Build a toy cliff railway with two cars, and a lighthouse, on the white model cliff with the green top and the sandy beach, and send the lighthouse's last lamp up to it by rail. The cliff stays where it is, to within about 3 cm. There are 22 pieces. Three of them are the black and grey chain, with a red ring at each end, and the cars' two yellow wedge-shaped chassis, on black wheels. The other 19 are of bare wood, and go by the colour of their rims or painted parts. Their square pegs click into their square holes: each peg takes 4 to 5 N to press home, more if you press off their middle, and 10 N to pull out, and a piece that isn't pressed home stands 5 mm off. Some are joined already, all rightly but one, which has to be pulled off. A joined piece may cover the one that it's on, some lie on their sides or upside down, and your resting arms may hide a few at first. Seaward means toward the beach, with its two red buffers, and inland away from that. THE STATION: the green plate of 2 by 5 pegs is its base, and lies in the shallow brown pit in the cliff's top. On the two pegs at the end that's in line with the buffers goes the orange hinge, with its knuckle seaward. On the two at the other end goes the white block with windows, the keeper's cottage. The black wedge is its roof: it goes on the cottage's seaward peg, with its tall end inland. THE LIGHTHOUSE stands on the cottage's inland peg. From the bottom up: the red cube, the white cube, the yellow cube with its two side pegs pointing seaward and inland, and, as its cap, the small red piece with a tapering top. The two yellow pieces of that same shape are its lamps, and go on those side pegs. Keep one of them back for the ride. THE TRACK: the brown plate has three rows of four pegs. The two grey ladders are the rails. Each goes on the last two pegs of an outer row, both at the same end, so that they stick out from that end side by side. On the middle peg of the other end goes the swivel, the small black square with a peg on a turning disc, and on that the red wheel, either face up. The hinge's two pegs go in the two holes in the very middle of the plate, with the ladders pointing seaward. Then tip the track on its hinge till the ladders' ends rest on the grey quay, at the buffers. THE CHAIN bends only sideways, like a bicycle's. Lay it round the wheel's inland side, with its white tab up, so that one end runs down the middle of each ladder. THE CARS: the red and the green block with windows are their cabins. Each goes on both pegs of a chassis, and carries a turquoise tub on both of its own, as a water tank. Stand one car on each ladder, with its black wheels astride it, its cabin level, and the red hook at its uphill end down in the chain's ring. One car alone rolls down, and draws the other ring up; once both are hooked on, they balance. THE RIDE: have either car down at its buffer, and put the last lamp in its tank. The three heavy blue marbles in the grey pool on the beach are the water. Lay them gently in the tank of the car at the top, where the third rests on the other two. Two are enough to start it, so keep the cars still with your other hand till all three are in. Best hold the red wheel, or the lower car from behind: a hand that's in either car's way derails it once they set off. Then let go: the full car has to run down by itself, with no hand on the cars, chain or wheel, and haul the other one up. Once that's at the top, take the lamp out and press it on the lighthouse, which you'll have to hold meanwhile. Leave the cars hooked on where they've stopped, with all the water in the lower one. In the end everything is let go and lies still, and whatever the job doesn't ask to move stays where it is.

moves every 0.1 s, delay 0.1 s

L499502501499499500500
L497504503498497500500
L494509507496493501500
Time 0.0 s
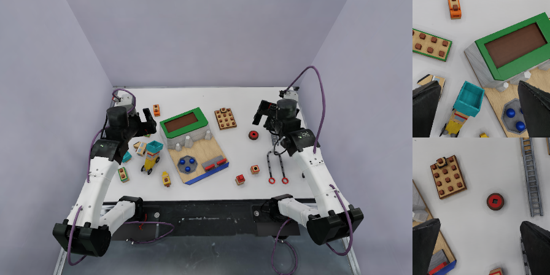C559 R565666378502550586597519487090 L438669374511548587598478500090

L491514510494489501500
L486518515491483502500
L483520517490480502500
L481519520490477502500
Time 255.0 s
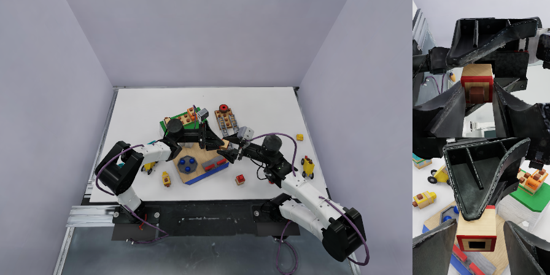C559 R516674351408505539539490592052 L520671350600493496492401492031

R501494500
R500495499
R500495499
R500495499
R501495500
R501495500
R500495499
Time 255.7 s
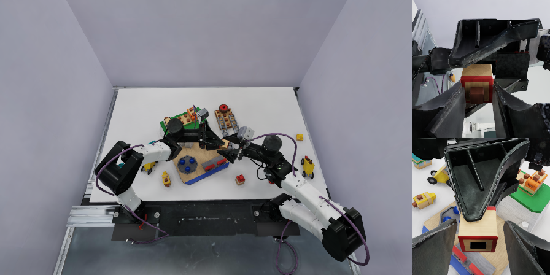C559 R516674351408505539539490592052 L520671350600493496493401492031

R503495498 L497500501
R505495497 L495500503
R512495494 L488500505500500501490
R519497491 L482500507
R523501487498500498500 L476499509500499503490
R524507483496499496500 L473498507500499505490
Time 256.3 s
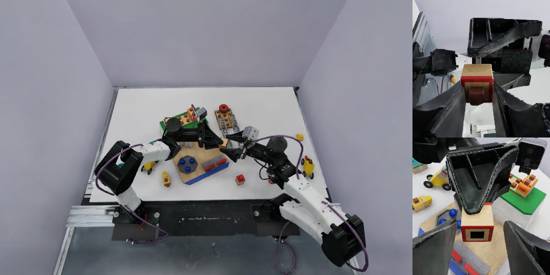C559 R519669351409500542541487590052 L518671353600493498493401492031

R519512483492500493500 L476496502500499507490
R516512485490501491500 L479497498500499509490
R512509486489503489500 L483499498498498511490
R512501487490505488500 L484501500498497512490
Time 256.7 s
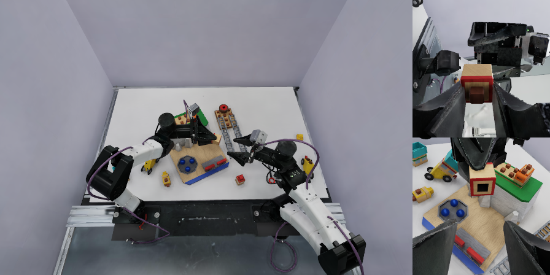C559 R525670347410504544543488589052 L512669355600497503497400490031

R513501489489507486500 L484499502498497513490
R514503489488509485500 L484497504498496513490
R515504487486510484500 L483497505498495513490
R517506487485511483500 L483499505498494513490
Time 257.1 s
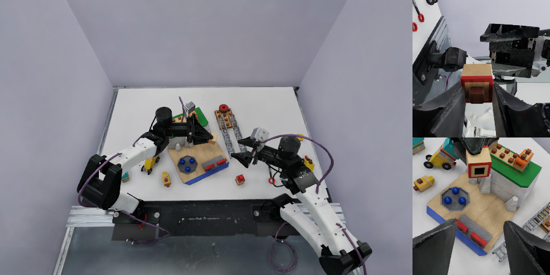C559 R529667343414518548547490588052 L508667355599509507510401491031

R519506487483513481500 L482500506497493514490
R521507487482514480500 L481499506497493515490
R522507486481514480500 L479497506498493516490
R524507486480515481500 L478497506498492516490
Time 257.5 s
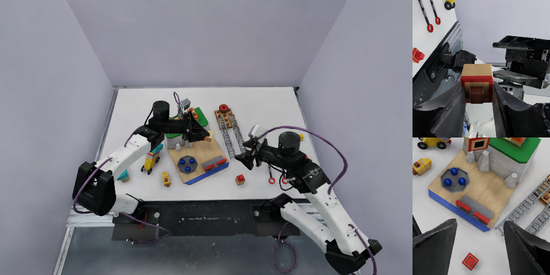C559 R533665340423537553554493584052 L503666358597522513523403493031

R526507485479516482500 L476497505498492517490
R525505483479517482500 L475498504497491518490
R523505484481515484500 L473497505497491520490
R522504484482514486500 L471496505497490521490
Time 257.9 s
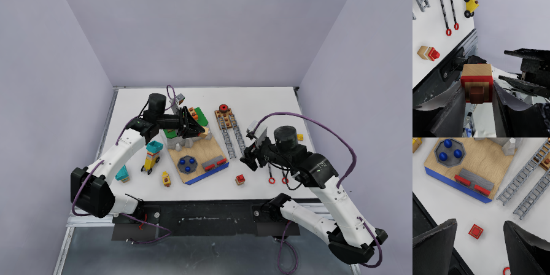C559 R537664337435555553562496579052 L499664360592534520536407495031

R520505488486512489500 L469497506496489522490
R516504489489510492500 L467501508495488523490
R510503491493506495500 L466509513493487525490
R507501493496504498500 L464515517492486526490
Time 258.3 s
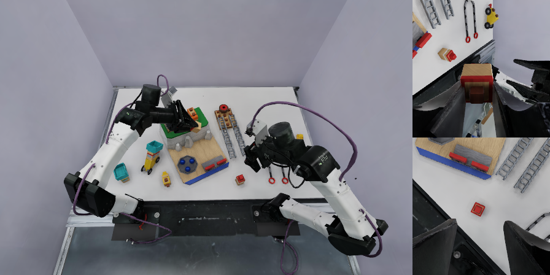C559 R542665334449570550570499572052 L490658363579552532555417499031

R504499496498502499500 L463521523493486527490
R502497497 L462524527493485527490
R501496498 L462526531494485527490
R501496498 L461526533495485527490
